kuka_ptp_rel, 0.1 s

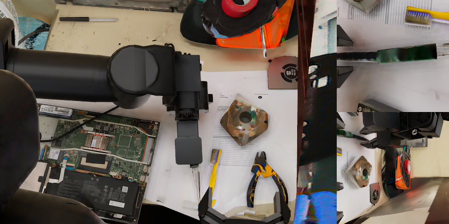R joints 61 -21 6 -115 -9 -27 -8, 198 -231 114, 95 13 -28, 13 -99 -1, 107. L joints -53 4 -94 -76 -50 4 -76, 360 -101 24, 20 4 -98, -23 97 -1, 30. Camera 40 -192 879, 33 14 -93, 21 -98 -8

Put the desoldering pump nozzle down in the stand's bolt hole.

L: PTP_REL {A1 0.06, A2 -0.15, A3 -0.08, A4 0.37, A5 -0.04, A6 0.00, A7 0.14}
L: GRIP(27.4)
